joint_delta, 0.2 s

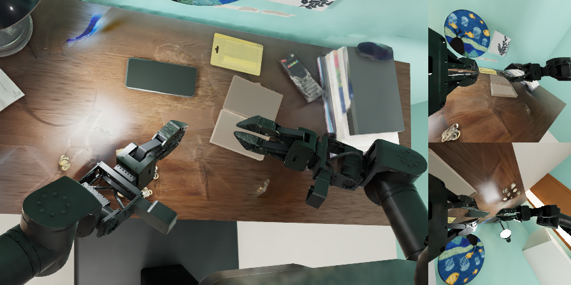R joints 14 -24 2 -72 69 -68 -1, 256 -96 114, 36 88 -30, 58 4 82, 24. L joints 9 48 -57 -101 -46 0 20, 260 34 111, 62 -72 -33, -51 -5 -86, 2. Camera 147 194 856, 10 -29 -95, -3 -96 29

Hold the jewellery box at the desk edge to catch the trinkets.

R575522464461320559706501 L487551516461602454391498
